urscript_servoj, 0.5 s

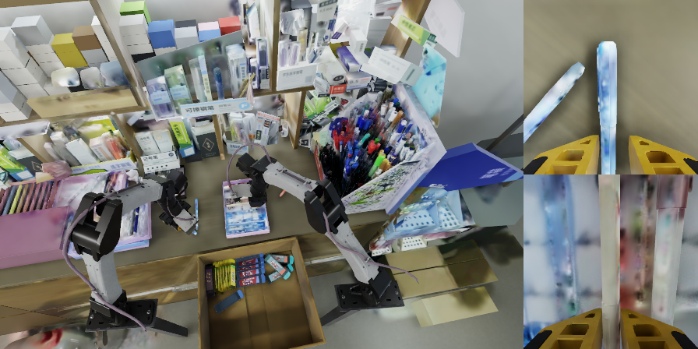R joints 41 145 126 -65 -8 -52, 369 -42 23, -1 18 -98, 100 7 0, 10. L joints -24 117 75 -53 11 109, 301 231 13, -15 -14 -98, -73 68 1, 19. Camera -144 -43 997, 55 -3 -83, -7 -100 -1
servoj([0.7236, 2.5242, 2.1978, -1.1305, -0.1394, -0.9067]) # right
rq_move(229) # right
servoj([-0.4254, 2.0350, 1.3098, -0.9290, 0.1974, 1.9105]) # left
rq_move(205) # left

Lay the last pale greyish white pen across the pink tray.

servoj([0.7241, 2.5243, 2.1978, -1.1307, -0.1367, -0.9067]) # right
rq_move(243) # right
servoj([-0.4254, 2.0369, 1.3163, -0.9290, 0.1974, 1.9105]) # left
rq_move(210) # left
